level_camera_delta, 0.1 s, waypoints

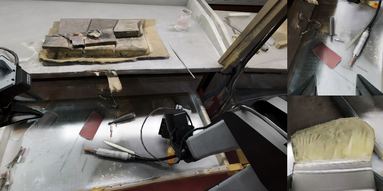R 195 597 278, 18 74 65, 97 -2 -24, 79. L -233 359 203, 65 71 27, 39 -1 -92, 45. Camera 622, 8 81 58, 99 -10 0

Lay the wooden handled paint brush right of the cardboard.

R489459543515495496459 L501500500500499500501
